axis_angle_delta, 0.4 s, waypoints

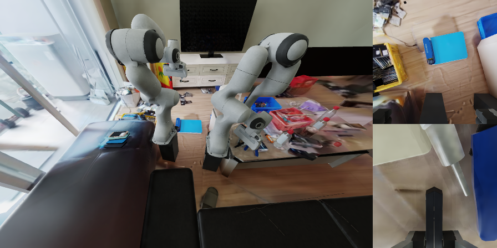R 1 -387 15, -32 37 -87, -74 -67 0, 15. L 325 215 307, -3 -1 -100, 1 -100 0, 78. Camera -597 -104 760, 68 16 -72, 24 -97 0

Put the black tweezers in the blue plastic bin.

right position: 0.3 -0.4 0.8; rotation: -0.78 -0.53 -0.33 0.2; gripper: 0.0
left gripper: 7.8
